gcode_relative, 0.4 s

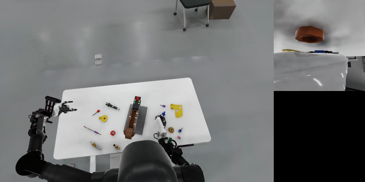R 438 -216 19, 66 -51 -55, 61 80 -1, 21, tips -57 133 184, -65 174 195, -55 135 143, -77 133 138, -98 136 136. L 474 414 270, 25 -85 -47, 80 45 -39, 87, tips 32 113 198, 37 214 197, 30 137 150, 52 135 148, 72 138 148. Camera 2 -7 1229, 50 -1 -87, -6 -100 -2

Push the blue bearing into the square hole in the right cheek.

T1 G91 G1 X-9.0 Y15.4 Z47.6 A-20.1 B0.3 C8.6 S0.0
